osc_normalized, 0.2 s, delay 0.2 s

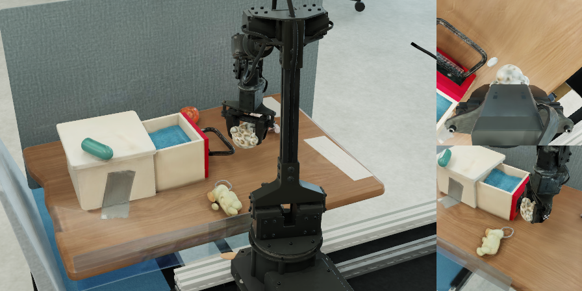R 288 -59 105, -1 1 -100, -70 -71 0, 43. Camera -651 341 725, 79 -29 -53, -34 -94 1

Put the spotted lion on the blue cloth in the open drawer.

[0.094, 0.144, 0.079, 0.004, -0.011, -0.084, -0.31]
